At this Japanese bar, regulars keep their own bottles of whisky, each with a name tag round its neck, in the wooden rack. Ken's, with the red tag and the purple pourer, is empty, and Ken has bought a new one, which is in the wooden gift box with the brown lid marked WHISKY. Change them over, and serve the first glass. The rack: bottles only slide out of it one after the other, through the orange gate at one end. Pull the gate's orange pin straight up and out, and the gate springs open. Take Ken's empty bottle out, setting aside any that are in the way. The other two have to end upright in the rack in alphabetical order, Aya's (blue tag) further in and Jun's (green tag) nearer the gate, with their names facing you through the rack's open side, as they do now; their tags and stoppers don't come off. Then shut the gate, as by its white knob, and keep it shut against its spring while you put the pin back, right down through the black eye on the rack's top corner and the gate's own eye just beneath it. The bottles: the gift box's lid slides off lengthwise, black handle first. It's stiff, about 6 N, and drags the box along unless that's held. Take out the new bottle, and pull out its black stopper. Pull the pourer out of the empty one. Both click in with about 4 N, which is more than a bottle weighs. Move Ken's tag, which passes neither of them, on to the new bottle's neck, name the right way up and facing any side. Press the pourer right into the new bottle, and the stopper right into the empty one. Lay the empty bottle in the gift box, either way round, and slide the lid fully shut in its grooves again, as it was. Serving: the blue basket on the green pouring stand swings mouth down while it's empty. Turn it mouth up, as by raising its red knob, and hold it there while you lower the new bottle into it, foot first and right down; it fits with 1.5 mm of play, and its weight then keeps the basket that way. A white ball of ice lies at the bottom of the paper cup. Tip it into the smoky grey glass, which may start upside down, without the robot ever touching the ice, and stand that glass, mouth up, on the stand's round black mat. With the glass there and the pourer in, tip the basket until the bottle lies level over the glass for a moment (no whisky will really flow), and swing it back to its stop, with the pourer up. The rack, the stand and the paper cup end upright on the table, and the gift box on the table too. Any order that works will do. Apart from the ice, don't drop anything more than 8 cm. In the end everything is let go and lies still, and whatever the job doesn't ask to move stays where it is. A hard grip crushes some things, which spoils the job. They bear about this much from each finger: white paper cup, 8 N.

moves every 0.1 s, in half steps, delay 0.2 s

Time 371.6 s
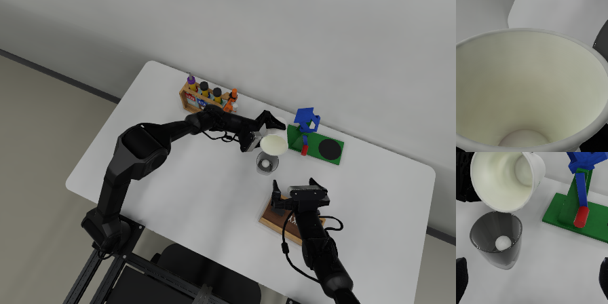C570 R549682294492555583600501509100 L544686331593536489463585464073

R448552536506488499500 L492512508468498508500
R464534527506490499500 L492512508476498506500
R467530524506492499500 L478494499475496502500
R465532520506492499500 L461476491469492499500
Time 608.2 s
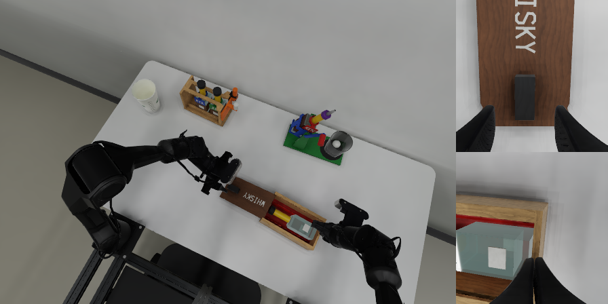C570 R575697256488598512588517455000 L505702295546585475450501413042

R509492490496510500500
R508494494497508499500
R511494500501506497500
R514494507503504497500
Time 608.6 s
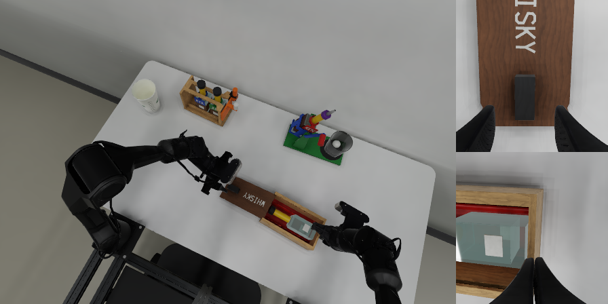C570 R574696253487599509587516453000 L505702295546585475450501413042

R515496509505504496500
R515496509505506496500
R513496510505506498500
R513496510505504498500
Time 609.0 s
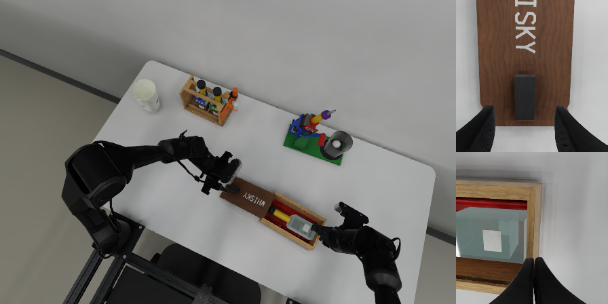C570 R574696253487599508587515453000 L505702295546585475450501413042

R510496509
R508496508
R506496508
R504498505
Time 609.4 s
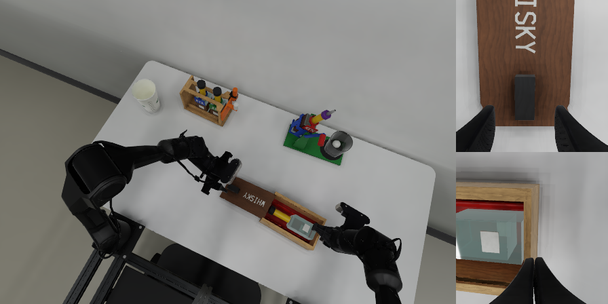C570 R575696253488599509586515452000 L505702295546585475450501413042

R502498504
hold
hold
hold
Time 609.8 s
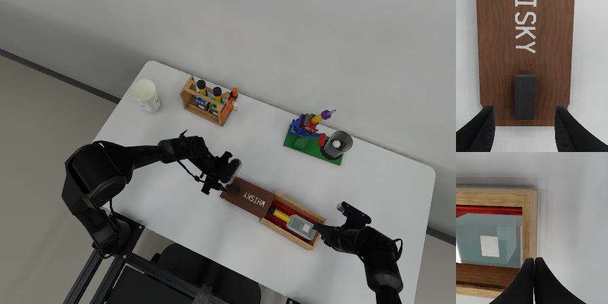C570 R575696254488599510586515451000 L505702295546585475450501413042

R501518502 L510514493
R501536502 L519530489
R502540499 L524540489
R498542495 L527544488
R495536494 L520528491
R494534492 L514512496
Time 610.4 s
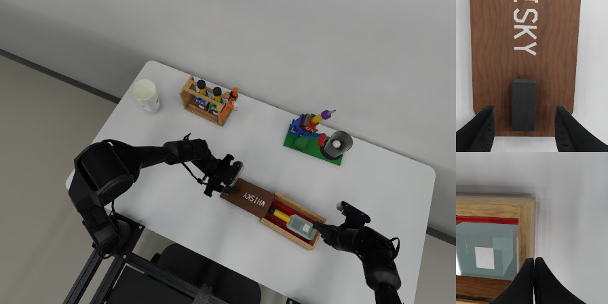C570 R576700255490599512586514452000 L508709293546585474451499413042

R494526492 L508502499
R494520492 L506500499
R493516490 L506500499502502499460
R493514490495500502500 L506500499502502499460
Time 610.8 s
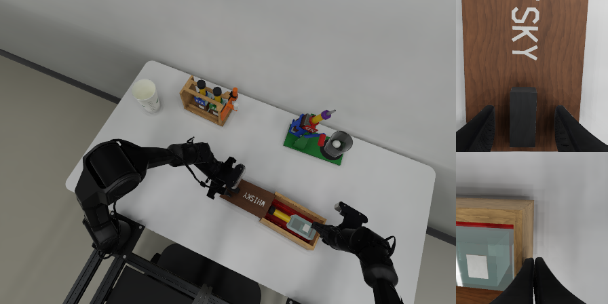C570 R577702256490599512587515452000 L508710293546585474452500413034

R493514490495500502500 L504498500502502499474
R493512490495500502500 L504498500502502499483
R494510492 L504498500502502499483
R496506495 L504498500502500499483
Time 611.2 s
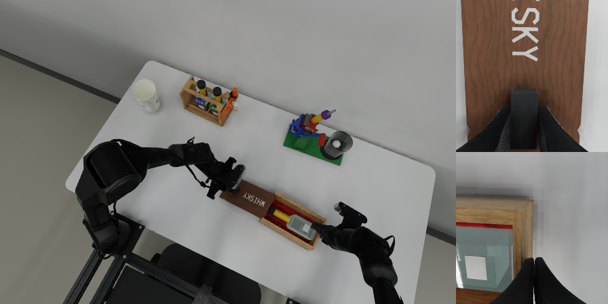C570 R576703255490599511586514452000 L509710292546585474451500413018

R497504497 L498484501507500510490
L493472503511498519490
L491460504515496528490
L490458502516496532490
